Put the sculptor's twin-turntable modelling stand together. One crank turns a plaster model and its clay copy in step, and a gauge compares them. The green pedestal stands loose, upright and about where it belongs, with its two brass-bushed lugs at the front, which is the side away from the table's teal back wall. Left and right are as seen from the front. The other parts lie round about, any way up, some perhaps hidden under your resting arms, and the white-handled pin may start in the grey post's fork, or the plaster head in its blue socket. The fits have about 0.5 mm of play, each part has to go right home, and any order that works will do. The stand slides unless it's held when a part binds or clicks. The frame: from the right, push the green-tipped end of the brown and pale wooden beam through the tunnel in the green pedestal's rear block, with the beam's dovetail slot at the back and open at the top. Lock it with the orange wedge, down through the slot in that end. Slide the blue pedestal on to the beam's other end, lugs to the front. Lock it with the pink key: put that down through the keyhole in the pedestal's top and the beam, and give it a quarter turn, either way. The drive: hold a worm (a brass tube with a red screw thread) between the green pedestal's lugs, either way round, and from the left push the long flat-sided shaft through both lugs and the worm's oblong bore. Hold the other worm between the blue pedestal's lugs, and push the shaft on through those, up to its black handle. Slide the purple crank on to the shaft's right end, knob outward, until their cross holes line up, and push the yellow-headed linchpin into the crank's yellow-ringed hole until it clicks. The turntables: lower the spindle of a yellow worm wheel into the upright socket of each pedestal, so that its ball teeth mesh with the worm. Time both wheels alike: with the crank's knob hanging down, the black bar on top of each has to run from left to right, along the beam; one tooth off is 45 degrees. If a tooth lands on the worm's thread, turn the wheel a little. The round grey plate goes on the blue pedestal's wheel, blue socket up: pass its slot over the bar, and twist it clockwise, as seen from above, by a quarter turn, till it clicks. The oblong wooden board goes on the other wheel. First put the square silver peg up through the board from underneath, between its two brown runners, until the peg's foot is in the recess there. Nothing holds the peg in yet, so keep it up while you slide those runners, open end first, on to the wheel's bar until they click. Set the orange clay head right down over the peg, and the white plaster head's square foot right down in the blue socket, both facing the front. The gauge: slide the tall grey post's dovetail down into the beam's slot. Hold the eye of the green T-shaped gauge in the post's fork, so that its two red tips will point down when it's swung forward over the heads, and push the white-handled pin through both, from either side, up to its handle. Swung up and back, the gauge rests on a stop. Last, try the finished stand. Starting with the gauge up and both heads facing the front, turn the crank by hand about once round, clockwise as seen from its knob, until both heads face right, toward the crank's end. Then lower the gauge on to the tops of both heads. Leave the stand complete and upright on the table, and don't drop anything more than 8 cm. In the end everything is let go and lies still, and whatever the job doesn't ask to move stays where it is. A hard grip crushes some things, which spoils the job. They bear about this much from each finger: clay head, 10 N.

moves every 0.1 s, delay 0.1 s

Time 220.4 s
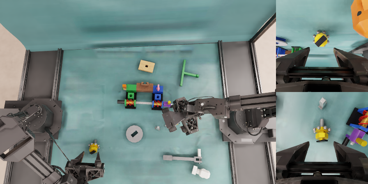C574 R538746287479597493466500594058 L443746252505573569400502505058

R498499500
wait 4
R498508500 L502508505
R497517500 L503516510501501500500
R496521499 L503520513
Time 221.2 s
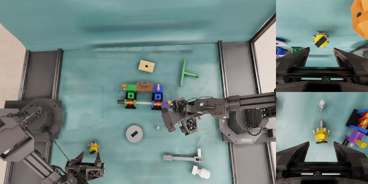C574 R537747287478597493467500594058 L443748252505573568400502505058

R499522499 L503520514
R503516499499499499486 L502513511500498500486
R505509499499499499486 L502507507500498500486
R505505500500500498491 L501503504500499500492
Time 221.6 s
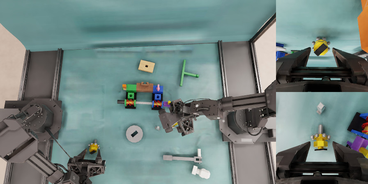C574 R535752286477597492467500594049 L443753255506572569400502506048

R505504501 L501502504
R505503501 L502501503
R505503501 L502501503
R504502500 L501501503
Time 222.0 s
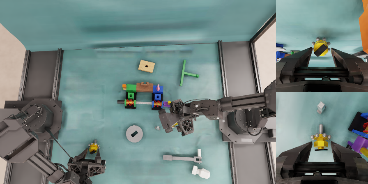C574 R535753286478597492467500594044 L444753255506572569400502506044

R503502500 L501501502
R502501501
R502501500500500500469 L500501500500500501468
R501501500500500500469 L500500500500500501468
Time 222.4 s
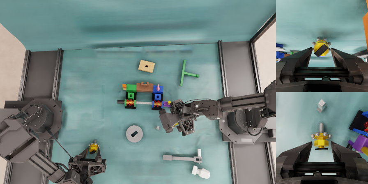C574 R536754286479597492467500594034 L444753256505572569400502506034

R500500500500500500480 L500500500500500500479
R500500500500500500480 L500500500500500500479
R500500500500500500480 L500500500500500500479
R500489500 L500488500
R500477500 L500477500
R497469500 L501470499
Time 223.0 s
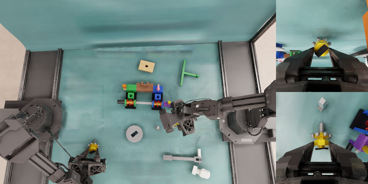C574 R537753286480598492467501594034 L443753256504572570400501505034

R493467500500499503490 L502467498
R493477500500500503490 L503476497
R493485500500500503490 L503486497
R492491501500500503490 L503492496
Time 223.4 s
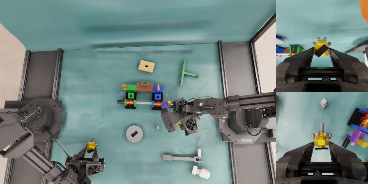C574 R538746286481598492466501594034 L443746257504571570400500505034

R492492501500500503490 L503493496
R492492501500500503490 L504493496
R493492501500500503490 L504493496
R494494501 L502494497
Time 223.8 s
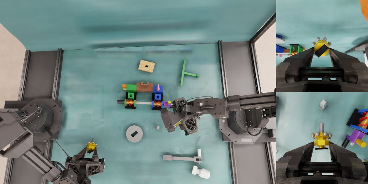C574 R537745286480598492466501594034 L443745256504571570400501505034

R496496500 L501497498
R498498500 L501498499
hold
hold
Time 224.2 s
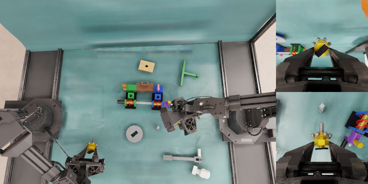C574 R536744286479597492466500594034 L444744256505572569400502505034

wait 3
R498488503495512498490 L509499505496490495490
R495475506491524496490 L518498510492480489490
R492468511485540493490 L531495522487464482490
R490467513481550492490 L540492529483455477490
R488475514477555490490 L545488536482449473490
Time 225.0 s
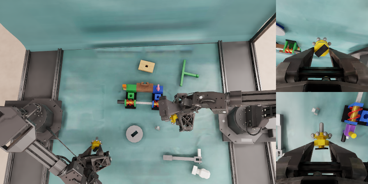C574 R535736288480597486500514599034 L451742260498579561404516476034

R487482515476557489490 L546486540483446472490
R485488516474557488490 L545482545484446472490
R483492517473556487490 L544480549485446473490
R481492520472556486490 L541477553486448473490
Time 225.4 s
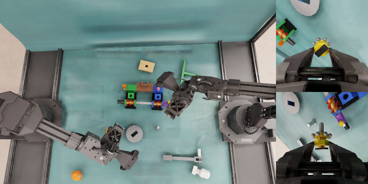C574 R530729294477593472566537565034 L467738275493591541449532420034

R481492522471555485490 L538475555487449474490
R481492525469554485490 L533474557489452475490
R481493528468553486490 L529472559490453476490
R482500529469548487490 L525471561490455476490
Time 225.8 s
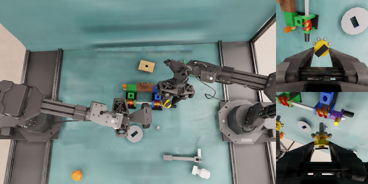C574 R523725303465583457594531482034 L480729297502597524523523406034

R483507528470543488490 L521471562491457476490
R486515523475535490490 L516486554493464480490
R489520520479528492490 L512501543495472484490
R494520513486518495490 L508515523497485490490
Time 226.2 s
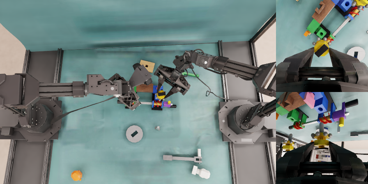C574 R519728312453574452579510439034 L485724315513597520564507424034

R497518507491511497490 L504525508498494495490
R500517502494506498490 L501526500
R502518498496503498490 L500525499
R503513497497501498490 L500523499
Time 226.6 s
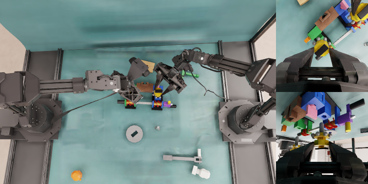C574 R516733315448571452570503429034 L486728319519596520571500429034

R504509496498500498490 L500523499
R504506496 L500518499
R504505496 L499513500
R504505496 L499510500
